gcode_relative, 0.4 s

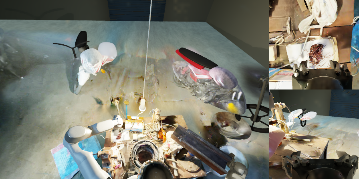R 424 -589 133, 85 46 -27, 48 -88 2, 102. L 500 248 88, 14 6 -99, -1 100 6, 67. Camera -54 73 1289, 71 1 -71, 2 -100 1

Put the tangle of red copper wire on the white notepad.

T2 G91 G1 X-2.4 Y1.1 Z38.7 A-0.1 B0.0 C0.0 S67.9
